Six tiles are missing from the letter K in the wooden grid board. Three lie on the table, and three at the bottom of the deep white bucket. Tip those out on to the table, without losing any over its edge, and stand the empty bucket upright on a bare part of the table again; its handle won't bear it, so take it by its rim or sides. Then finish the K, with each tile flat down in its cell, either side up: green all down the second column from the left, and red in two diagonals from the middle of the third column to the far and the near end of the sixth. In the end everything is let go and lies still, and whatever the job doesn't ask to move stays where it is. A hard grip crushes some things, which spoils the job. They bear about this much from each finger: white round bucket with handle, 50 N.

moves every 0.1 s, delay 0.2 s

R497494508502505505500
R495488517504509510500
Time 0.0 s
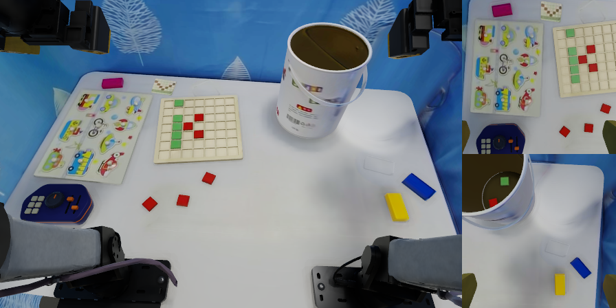C556 R572563339501590544600501496094 L437562342502589545600499496094

R491487529503518519492
R487487537503525526492
R484491540501530531491
R481493541500532534494
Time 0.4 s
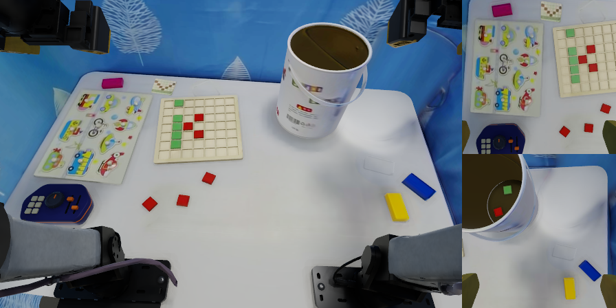C556 R572563344497590544598510485088 L437562342502589545600499496094

R481493542499533535492
R481492542498533535495
R481493542496533535493
R480494542495533535494
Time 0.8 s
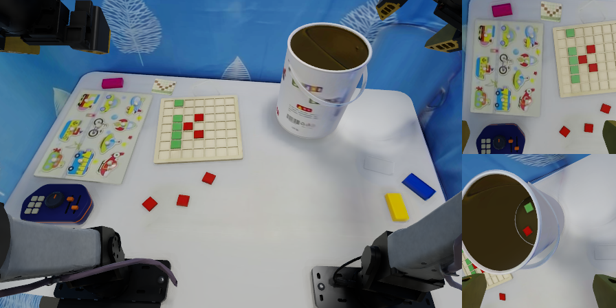C556 R569564357484589543582536455078 L437562342502589545600499496094

R480496541493533535492
R480498540491533535494
R480500539489532535492
R480501538488531534495
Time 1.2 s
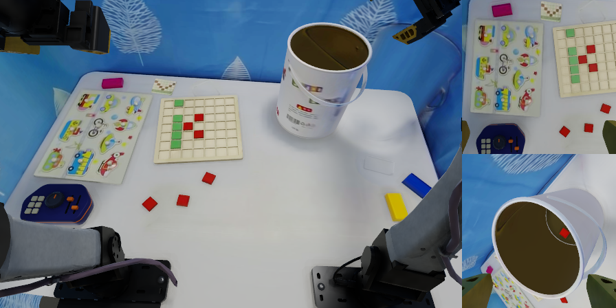C556 R565567369471586543548551429068 L437562342502589545600499496094

R480502537486531534493
R480502537485530534494
R479504536483530534492
R479506534482529533494
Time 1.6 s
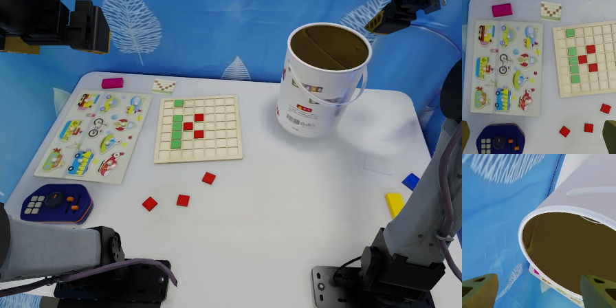C556 R561571381459581541506547412059 L437562342502589545600499496094

R480505530482526531494
R482504526484523528500
R487506518486518521500
R491509512488514515500
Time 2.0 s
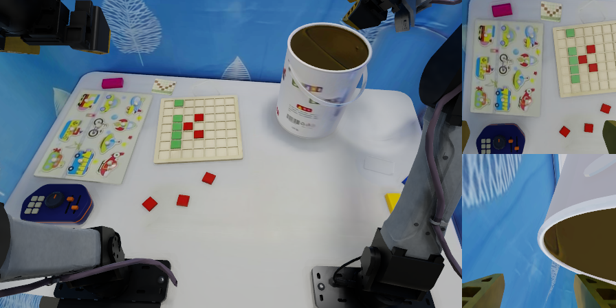C556 R557576391448576539468526409050 L437562342502589545600499496094

R493503508493508510500
R494499506497505506500
R494496505499502504500
R494496504500501503500
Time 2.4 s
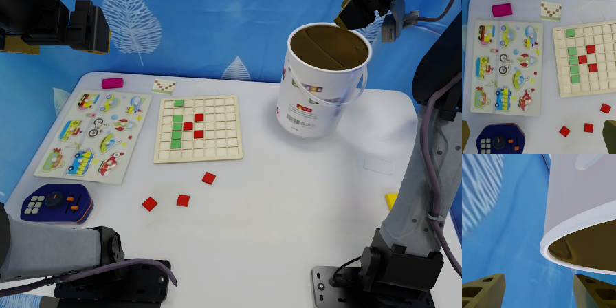C556 R555580394444574538453509412049 L437562342502589545600499496094

R494496504
R494496503
R494496503
R494496503
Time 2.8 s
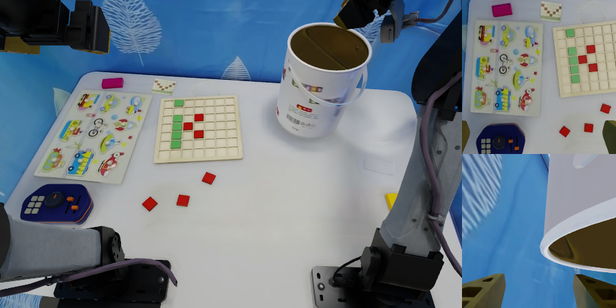C556 R555580394444573538451508413049 L437562342502589545600499496094

R495496503
R497497503
R499499502
hold
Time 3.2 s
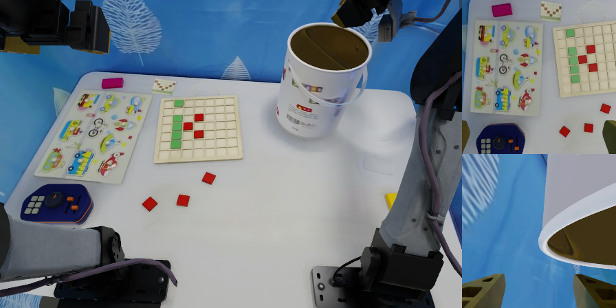C556 R554579394442572538452507413049 L437562342502589545600499496094

hold
R501508500498500501500
R502515498496500501500
R502518497495500501500
R502522497494500501500
R503521498494500501500
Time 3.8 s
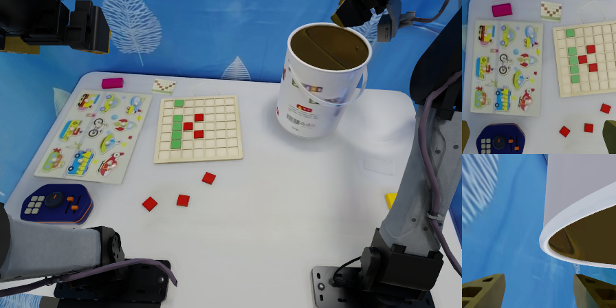C556 R554580395442572538452506413049 L437562342502589545600499496094

R503521499494500501500
R503520498495500501500
R502517497495500501500
R502515497496500501494
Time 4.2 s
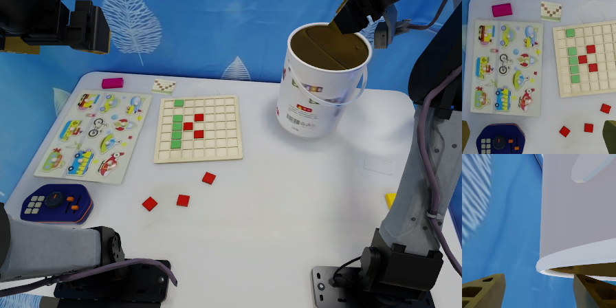C556 R554584395441573535452502413049 L437563342502589545600499496094

R503515498496500501494
R503515498496500500495
R503513498496500500488
R503512497497500500488
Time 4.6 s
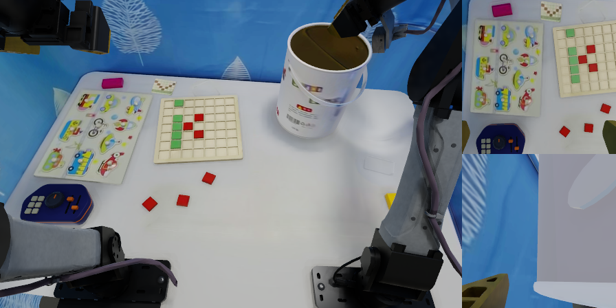C556 R554587394441573533452500412044 L437563342502589545600499496094

R503510497497500500488
R503509497498500500488
R503507498498500500488
R503507497498500500488
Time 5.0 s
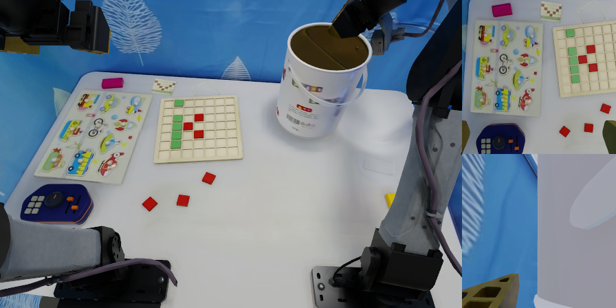C556 R554588394440574532452499412026 L437563342502589545600499496094

R503506497498500500489
R503506497498500500492
R503506497
R503506497
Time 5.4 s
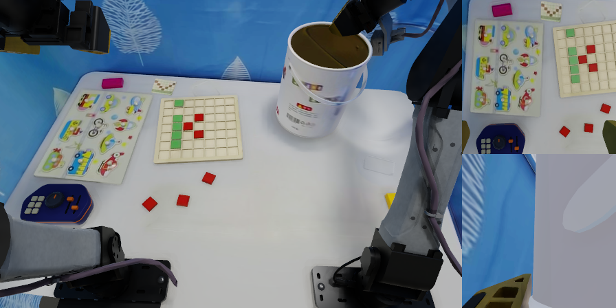C556 R554588395440574532452499412009 L437563342502589545600499496094

R503506497
R503506497
R503506497498500500495
R503506497498500500495
R502506497498500500495
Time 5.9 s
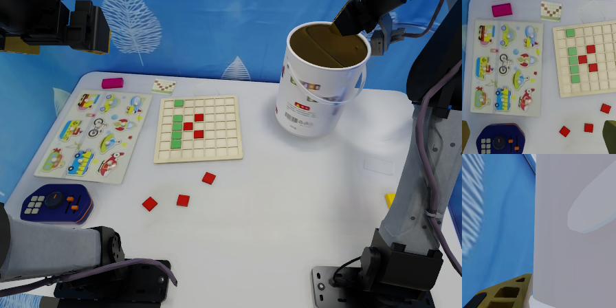C556 R554588395440574532452499412008 L437563342502589545600499496094

R502506497498500500504
R502506497
R501506497
R501506497
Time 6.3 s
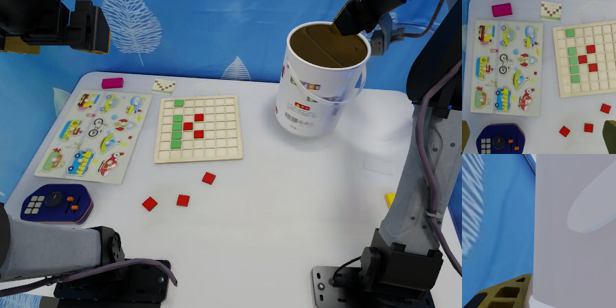C556 R554588395440574532452499412008 L437563342502589545600499496094

R501506497
R502506497
R502506497
R501506497
R501506497
R501506497
R505487486500500499500
R508467474503500498500
R508459470505500497500
R508452470508501496500
R504459482509500497500
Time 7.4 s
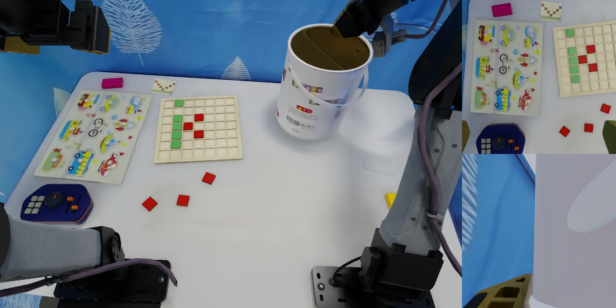C556 R554588391440575529453496412008 L437563342502589545600499496094

R500473489506500499500
R500484494504500500500
R500486495503500500500
R501484496504500500500
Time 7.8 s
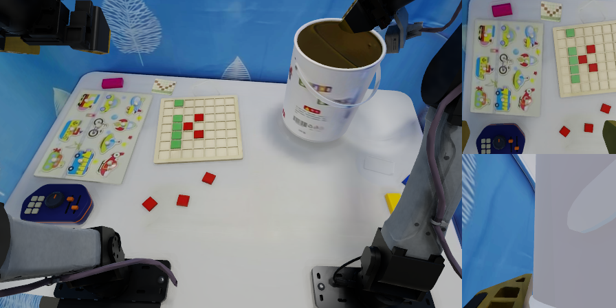C556 R555582386442575531453500412008 L437563342502589545600499496094

R501483496504501500500
R501483496504501500500
R501483496504501500500
R501483496504501500500
R501483496504501500500
R501483496504501500500
R501485497504501500500
R501490498
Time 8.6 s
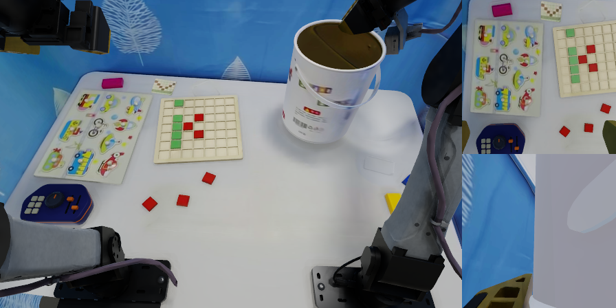C556 R555581385442575531453500412008 L437563342502589545600499496094

R500496499
hold
hold
hold
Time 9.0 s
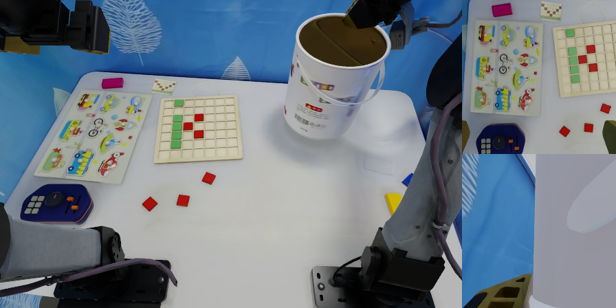C556 R555578384442575534452503412008 L437563342502589545600499496094

hold
hold
hold
hold
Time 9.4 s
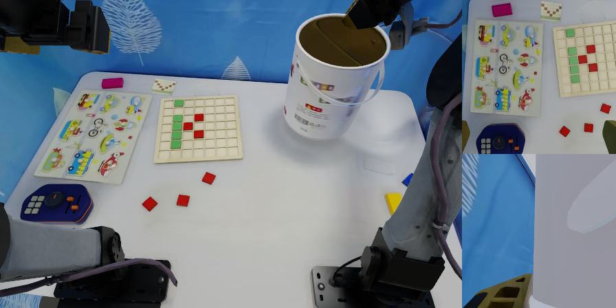C556 R555578385442574534452503412008 L437563342502589545600499496094

R498491497503500499500
R497481494506500498500
R495475491508499496500
R493473490510499494500
R490475489512499492500
R489478487513499490500
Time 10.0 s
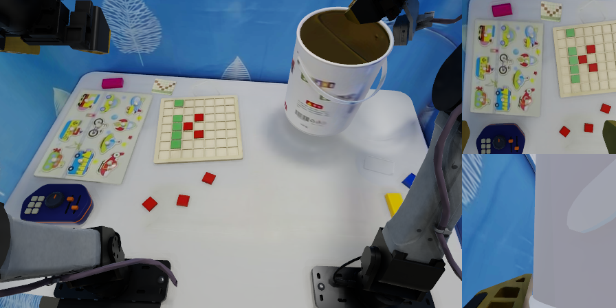C556 R555573383444573539452509413008 L437563342502589545600499496094

R484476484514497488500
R481474482516497487500
R480479481519496485500
R478485480521495483500
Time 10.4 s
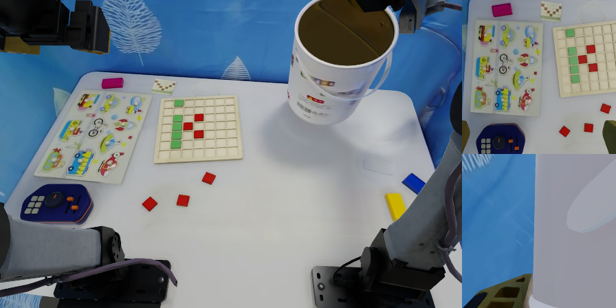C556 R552563379449569551454528416008 L437563342502589545600499496094

R476493478522495481500
R475499478523494479500
R474506478523494476500
R475510479524494474500
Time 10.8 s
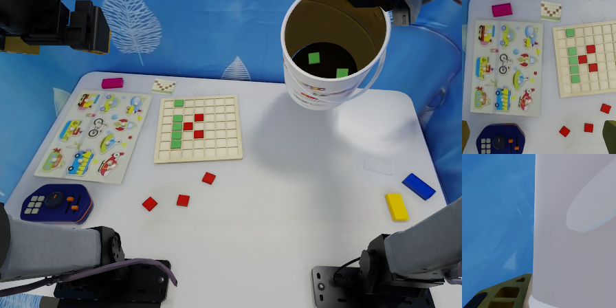C556 R543556371454560565464555425008 L437563342502589545600499496094

R475518480526495471500
R476524481527496470500
R478533483526498467500
R480539485526499466500
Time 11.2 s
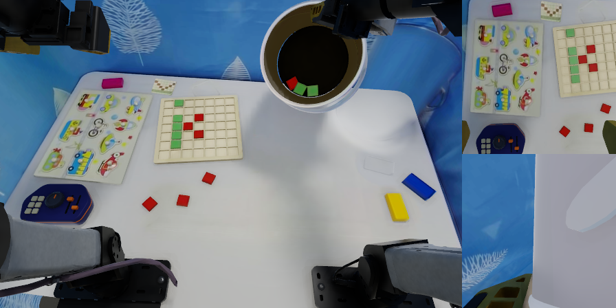C556 R530559361456547576485580442008 L437563342502589545600499496094

R483539489526502464500
R486536490527504462500
R488538495525506460500
R491542498524508458500
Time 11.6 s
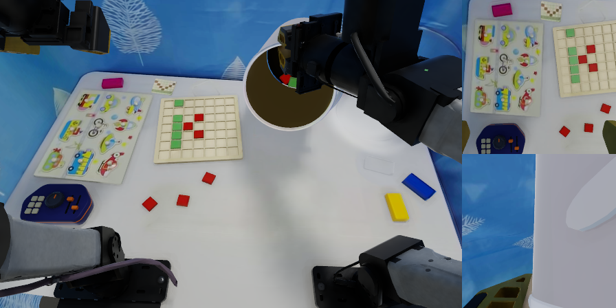C556 R518571354458533584511594468008 L437563342502589545600499496094

R495539501523510457500
R497538502521512456500
R501531504520514458500
R503526505519515459500
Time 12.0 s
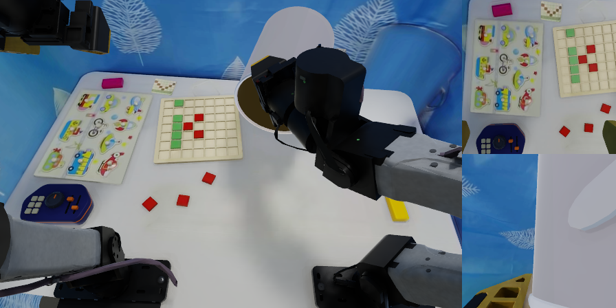C556 R510581351464518592538593496008 L437563342502589545600499496094

R506527506516516461500
R506530506514517462500
R506529507511516465500
R505529507508515467500
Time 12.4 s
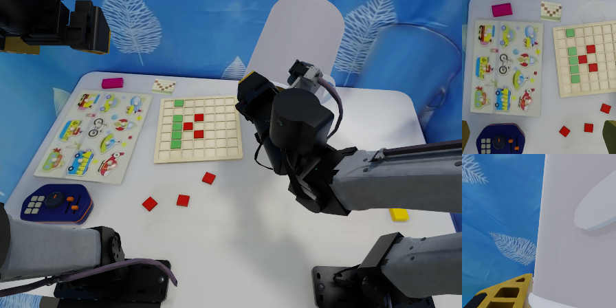C556 R508586352476503597561579513008 L437563342502589545600499496094

R504525506506513472500
R502522505504510476500
R501518503501508481500
R500513502500506485500
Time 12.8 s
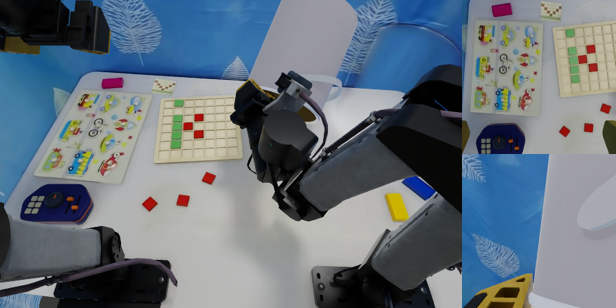C556 R509591354486494599576563515008 L437563342502589545600499496094

R500509501499505489500
R499508500499504491500
R499508500499503492500
R499508500499503492500
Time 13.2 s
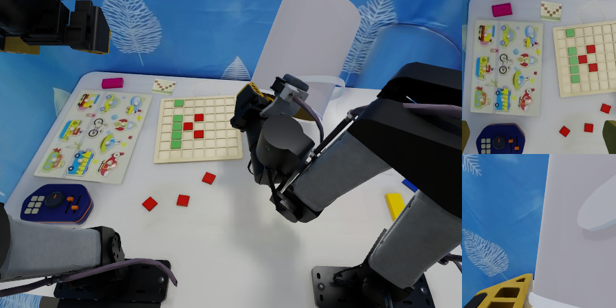C556 R509592354488493599581556513008 L437563342502589545600499496094

R499508500499503493500
R499508500499504493500
R499508500499504493500
R499508501499503493500
R499508501499503493500
R499508501499503493500
R500508501499504493500
R500508501499504493500
R500508501499504493500
R499508501499504493500
R499508501499503493500
R499506501499503494500
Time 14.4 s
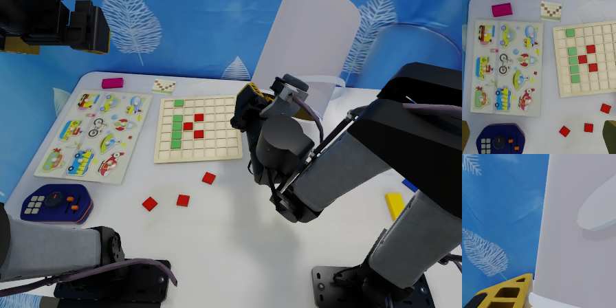C556 R509593354488494599582556513008 L437563342502589545600499496094

R499504500500502495500
R499503500500502496500
R498504500499502496500
R498505500499502495500
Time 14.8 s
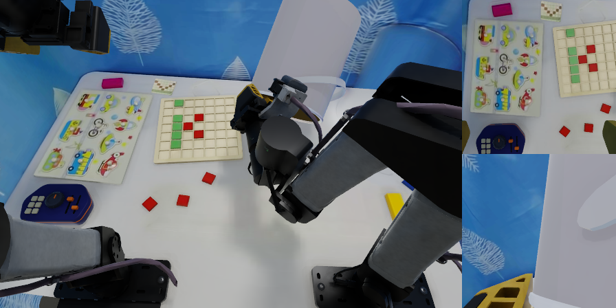C556 R509593354489494599583554512008 L437563342502589545600499496094

R498504501499502496500
R499504501499502496500
R498504501499502496500
R498503500500502496500
R499503500500502496500
R499496498498500500500
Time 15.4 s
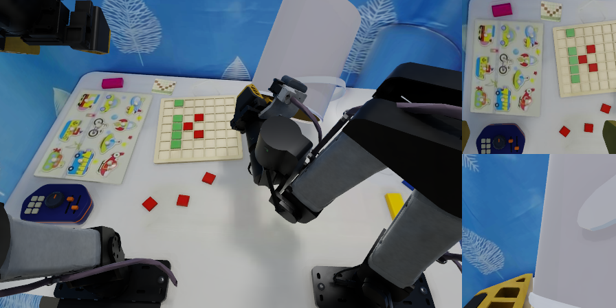C556 R509593354489494599583554512008 L437563342502589545600499496094

R499489496497498503500
R500478495496497510500
R501471495496496516500
R501467497494494521500
R500462499493493526500
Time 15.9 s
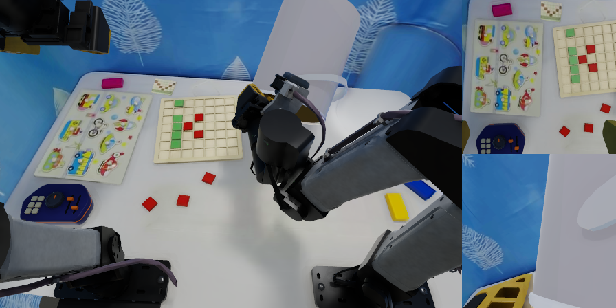C556 R510592353488501599583555510008 L437563342502589545600499496094

R502458501491494531500
R504455503490495534500
R510456505488496535500
R515455507486498536500
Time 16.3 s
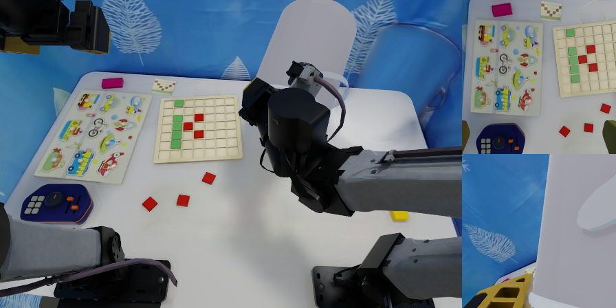C556 R512588351480514597571571504008 L437563342502589545600499496094

R523450511485501538500
R527445513485503539500
R533447519484507539500
R536452523481509537500
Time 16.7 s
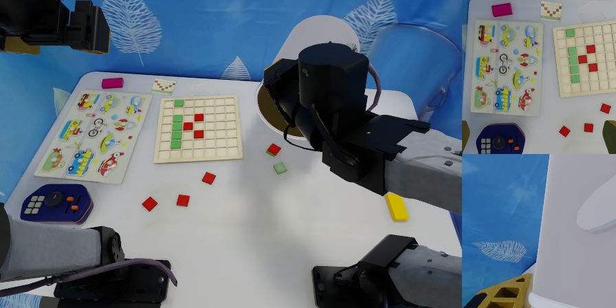C556 R520581352476531592546587483008 L437563342502589545600499496094

R542451525481511537500
R546449527482512536500
R551451527483513535500
R554455527484514534500
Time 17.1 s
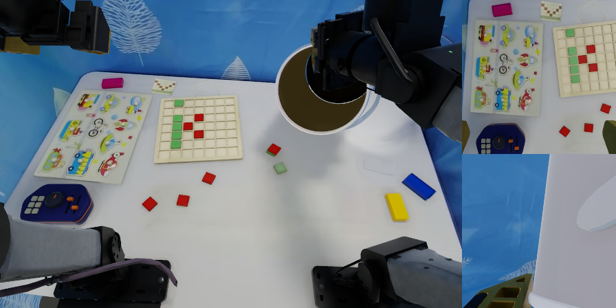C556 R537571359478547585509588454008 L437563342502589545600499496094

R555465527484514532500
R555474527484514531500
R553484526484512529500
R552490525484512528500
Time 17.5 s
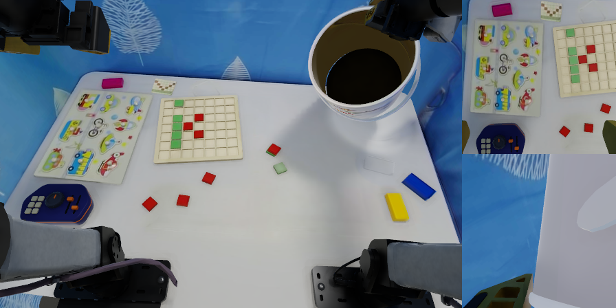C556 R559561366479561577469570436008 L437563342502589545600499496094

R547499524486510525500
R543506523487509524500
R536515521487507522500
R532521519487506521500
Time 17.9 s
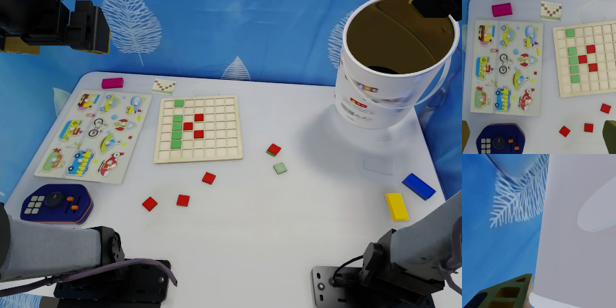C556 R578562372472570565442542430008 L437563342502589545600499496094

R525524518489504518500
R521525517490503516500
R515524517492502514500
R512524517493501513500
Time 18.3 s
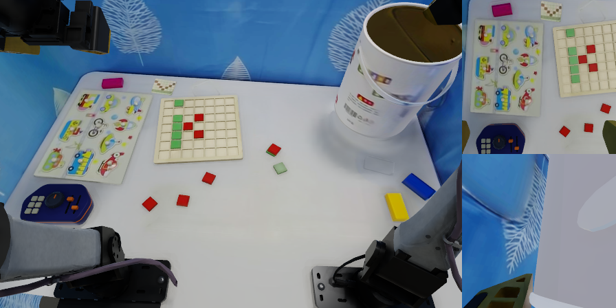C556 R589571377462574555431516430008 L437563342502589545600499496094

R508522518495501510500
R506521518497501508500
R504517518499501505500
R503514519500501504500
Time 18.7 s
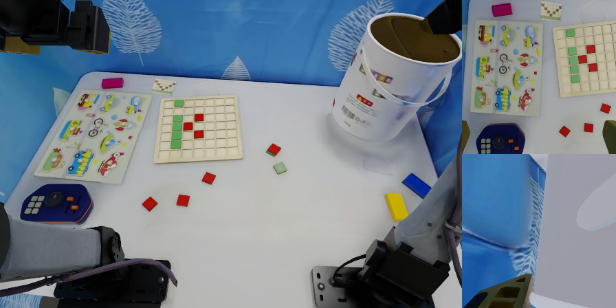C556 R593579381455575549429503430007 L437563342502589545600499496094

R502517517499501503500
R500523513496500504500
R499519508496500504500
R498513506497500504500
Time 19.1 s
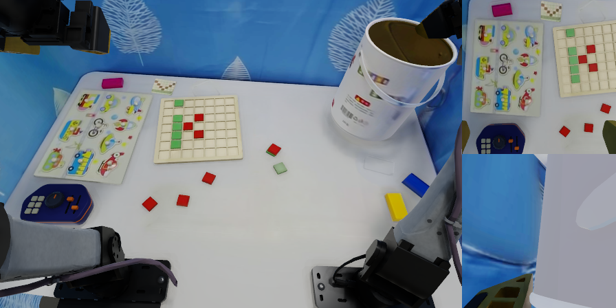C556 R595584385454574549429502430007 L437563342502589545600499496094

R496506504498500503500
R496503503
R496503504
R496503504
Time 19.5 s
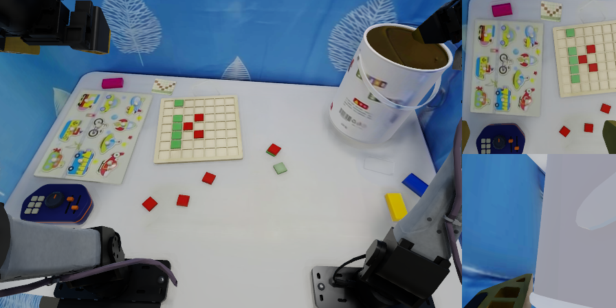C556 R596587386453575547429500430007 L437563342502589545600499496094

R496503504
R496504503498500503500
R496505503498500503500
R496504503
R496503503
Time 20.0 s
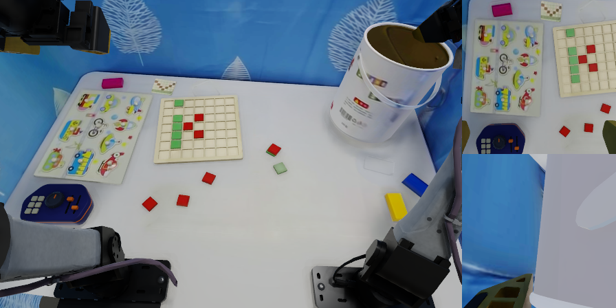C556 R596587387454575548429500430007 L437563342502589545600499496094

R496503503
R496503503
R496503503
R496503503
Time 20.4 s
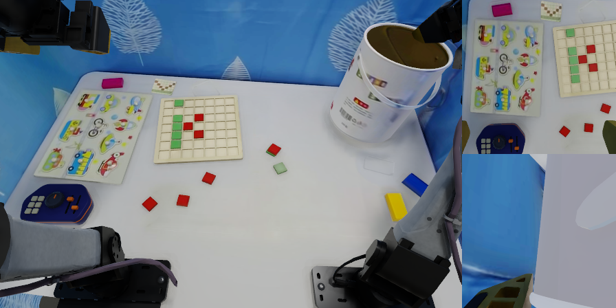C556 R596587387454575548428500430007 L437563342502589545600499496094

R496503503
R496503503
R496503503
R496502502
R496501502
R496501502
R496500502
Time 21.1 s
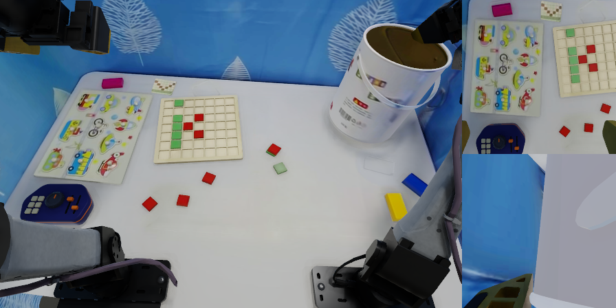C556 R596588387453575547428499430007 L437563342502589545600499496094

R496501502
R496501502
R496501502
R496501505501500501500 L509506496500500500472
R496501510503499500500 L519511492501501500472
R496503512503499500500 L534528488499501498463
R496506512503499500500 L543540486497501497475
R497507508501499501518 L545552481494500496488
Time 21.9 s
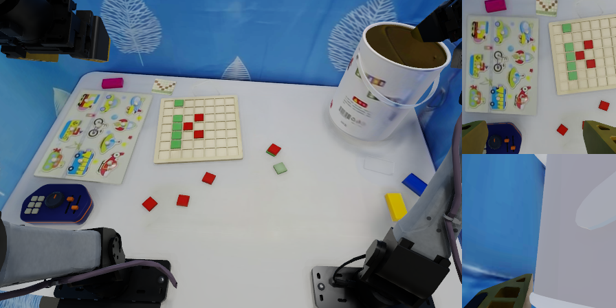C556 R596587388454574549429501430007 L441567340504590544600499493060

R496508503499500502518 L543556479493498497500
R497503502499500501530 L538557473493497498500
R499498502500500500520 L534556470494496499500
R499490501500499499509 L527557465495496500500
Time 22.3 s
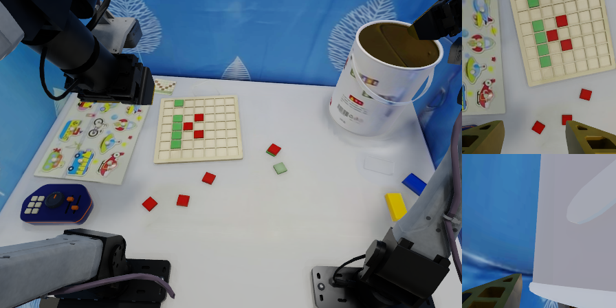C556 R596586391454572551429505430029 L458585334510593536599495486042

R499483501 L523557463496496500500
R499476501504499498500 L516559462497496501500
R498472501509499497500 L512560463498496502500
R495480496508495492500 L504558474497495503500
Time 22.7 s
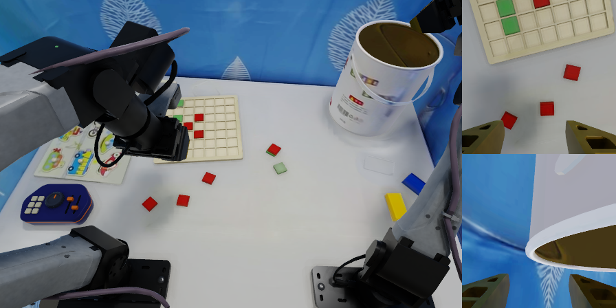C556 R595580390454572552429505430043 L469606321511595529598494482042

R493484489506491486500 L498554486497494504500
R487480481508483477500 L496539495498494503500
R483480477511477470500 L496528496498497502500
R482481473512472466500 L498513499
